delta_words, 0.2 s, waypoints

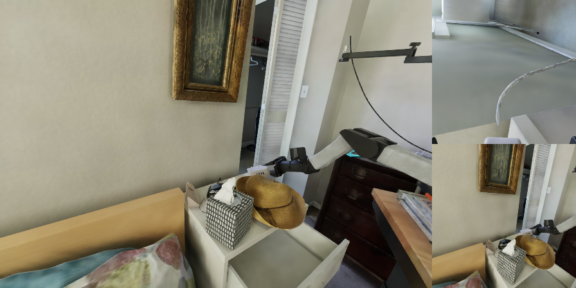R 291 433 866, -56 38 73, 30 92 -25, 36. Camera 482, 1 33 94, 100 -5 0

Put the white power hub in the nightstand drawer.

R left 2 up 32 away 10 tipaway 4 tipleft 3 close 36
